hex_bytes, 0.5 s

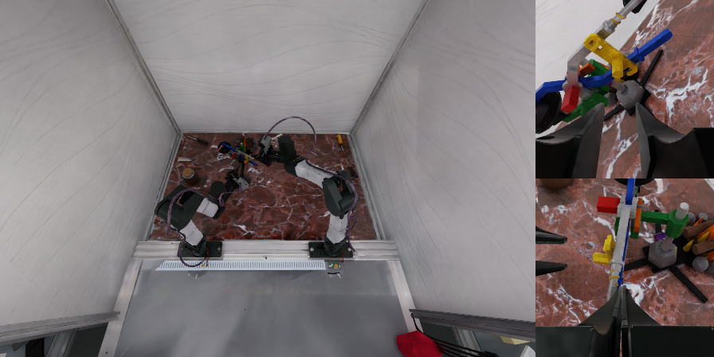R -43 782 588, -88 29 38, 38 -5 92, 0. L -127 820 536, 52 -3 85, 65 67 -37, 26. Camera 964, 1 86 51, 100 -1 0

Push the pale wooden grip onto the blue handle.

6FF9185F78A27817DC6558087FB80A80780A7FBB4B
